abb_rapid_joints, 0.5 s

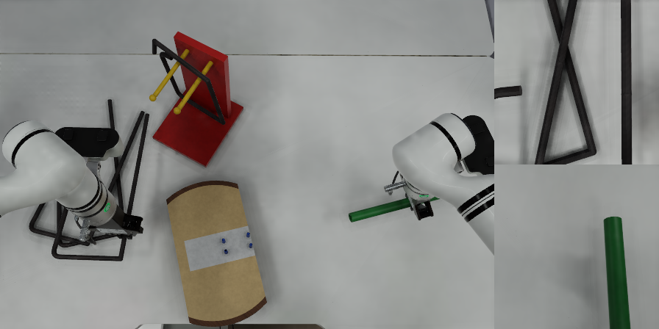R joints 43 98 -113 -62 -145 -89 285, 378 -319 60, 6 -26 -96, -97 -25 1, 18. L joints -48 -89 131 71 110 78 -216, 317 212 66, -8 -5 -100, -7 -100 5, 8. Camera 156 -1 864, 34 -1 -94, 0 -100 1
T_ROB_R: MoveAbsJ [43.0,98.0,-112.9,-61.9,-145.2,-88.7,285.1], vmax, fine, tool0;
T_ROB_R: g_MoveTo 17.9;
T_ROB_L: MoveAbsJ [-47.7,-88.6,131.2,71.1,109.9,77.6,-216.5], vmax, fine, tool0;
T_ROB_L: g_MoveTo 8.5;

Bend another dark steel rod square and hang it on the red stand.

T_ROB_R: g_MoveTo 0.0;
T_ROB_L: MoveAbsJ [-50.7,-92.1,133.0,78.1,113.9,80.6,-206.0], vmax, fine, tool0;
T_ROB_L: g_MoveTo 0.0;
